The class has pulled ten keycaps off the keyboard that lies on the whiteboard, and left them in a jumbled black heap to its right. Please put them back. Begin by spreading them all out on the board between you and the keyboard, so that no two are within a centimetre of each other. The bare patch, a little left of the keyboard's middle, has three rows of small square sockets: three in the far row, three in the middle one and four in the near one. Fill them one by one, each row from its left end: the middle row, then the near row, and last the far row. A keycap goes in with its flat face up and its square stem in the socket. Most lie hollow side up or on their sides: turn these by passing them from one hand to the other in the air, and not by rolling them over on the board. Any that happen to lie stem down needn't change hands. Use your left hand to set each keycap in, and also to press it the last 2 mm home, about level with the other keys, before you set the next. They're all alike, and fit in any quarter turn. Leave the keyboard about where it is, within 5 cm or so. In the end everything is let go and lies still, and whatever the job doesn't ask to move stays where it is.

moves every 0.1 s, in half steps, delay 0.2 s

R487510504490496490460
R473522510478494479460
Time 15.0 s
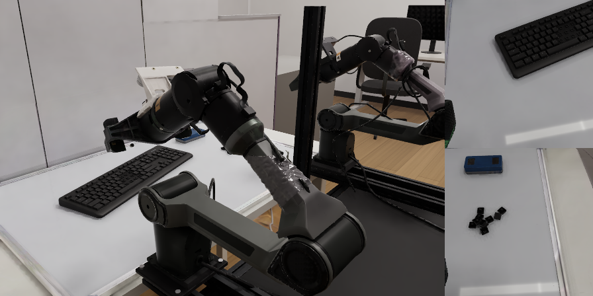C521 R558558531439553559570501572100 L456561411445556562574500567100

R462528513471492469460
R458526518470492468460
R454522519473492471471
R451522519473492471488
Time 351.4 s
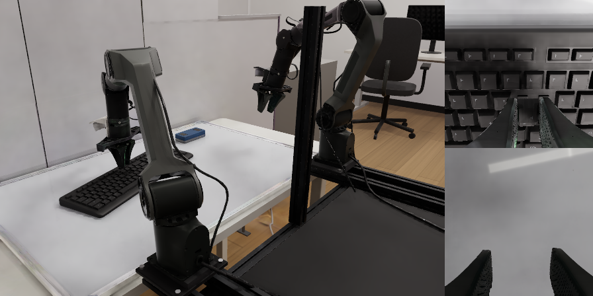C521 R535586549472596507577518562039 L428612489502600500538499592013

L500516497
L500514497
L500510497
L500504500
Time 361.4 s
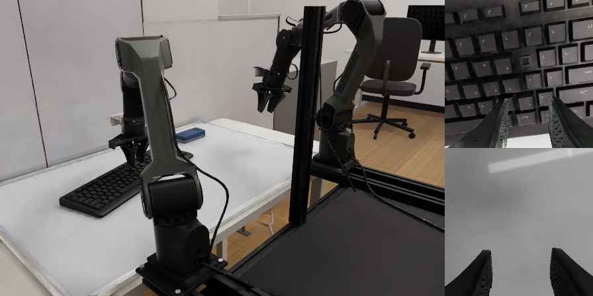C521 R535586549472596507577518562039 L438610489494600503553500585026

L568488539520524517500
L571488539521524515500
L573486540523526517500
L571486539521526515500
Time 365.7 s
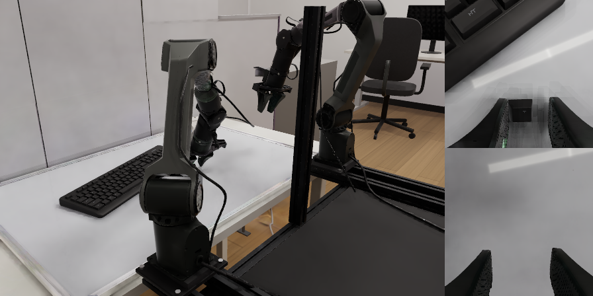C521 R535586549472596507577518562039 L475619512477587543586498550026

L493506493
L493506493
L493506493
L494504494
L497502497
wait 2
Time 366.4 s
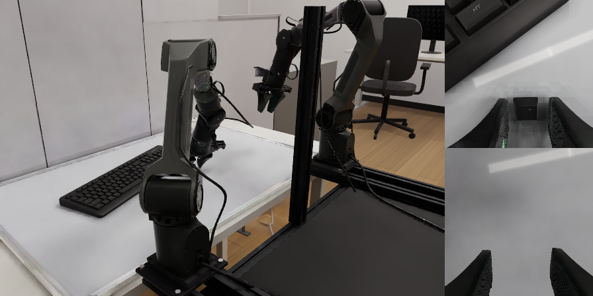C521 R535586549472596507577518562039 L474620511476588542586499551026

hold
L500500500500500500482
L500500500500500500482
L500500500500500500491
L500500500500500500494
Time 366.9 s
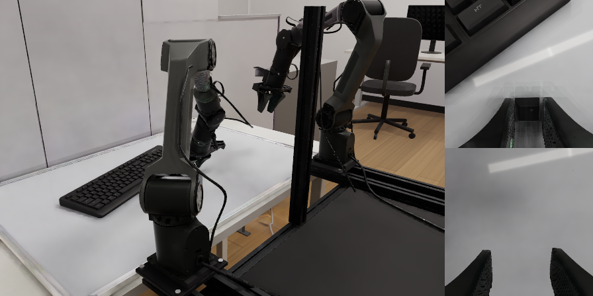C521 R535586549472596507577518562039 L474620511476588542586499551016

L500500500500500500494
L500500500500500500494
L500466500
L500430500
L500434500
L500448506
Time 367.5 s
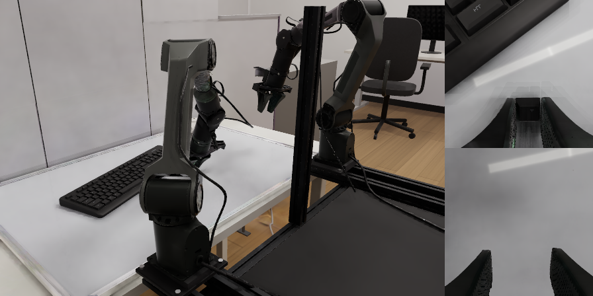C521 R535586549472596507577518562039 L474619510477588541587500550015

L502470507
L500482506
L502482507
L502482507
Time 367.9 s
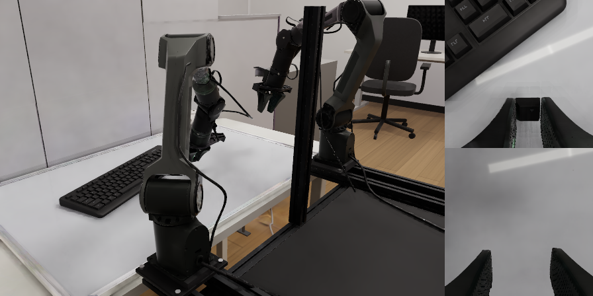C521 R535586549472596507577518562039 L474614510477588541587500550015

L502482507
L503486506
L503492503
hold
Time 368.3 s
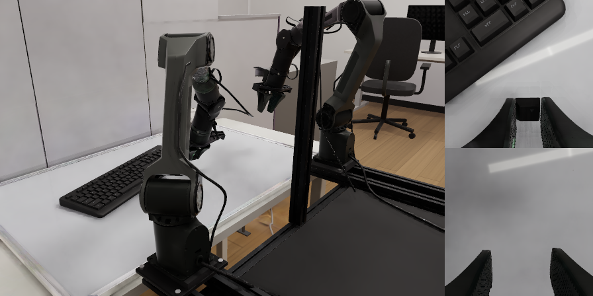C521 R535586549472596507577518562039 L474612511477588542586499551015

hold
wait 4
L472498492494490494490
L442496483490480487490
L437496481490478487490
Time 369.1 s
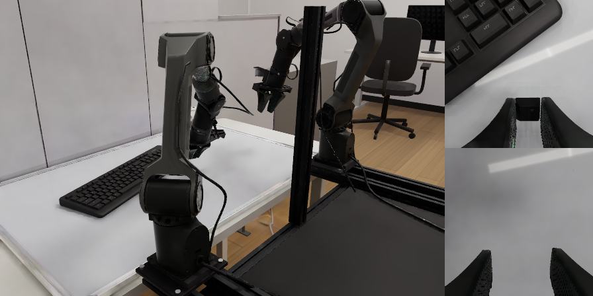C521 R535586549472596507577518562039 L474612511477588542586499551015

L423496479487472485490
L416496477486470483490
L432496478488476486490
L430496477487476485490
